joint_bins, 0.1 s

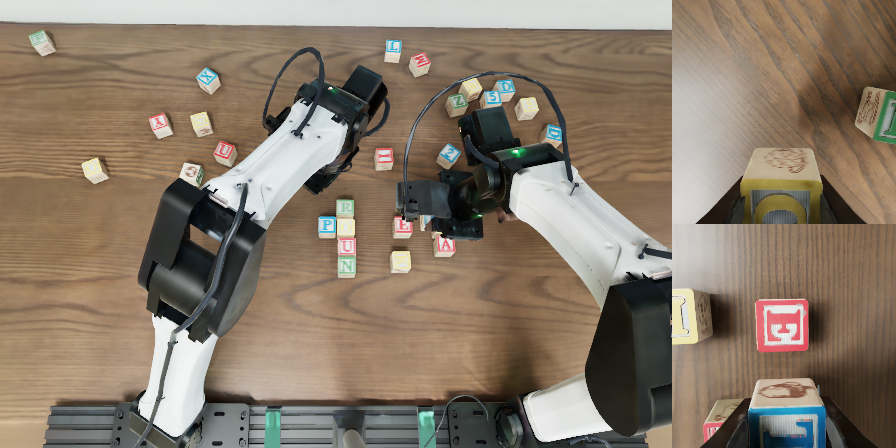R joints 11 99 64 -46 -16 -78, 319 -136 69, 8 30 -95, 100 0 8, 30. L joints -31 127 104 -64 -13 -80, 402 56 68, 17 17 -97, 76 -65 2, 30. Camera 62 34 787, 32 -2 -95, 0 -100 2

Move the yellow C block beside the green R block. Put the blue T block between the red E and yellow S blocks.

128 128 128 128 128 128 34 128 129 128 128 128 128 35
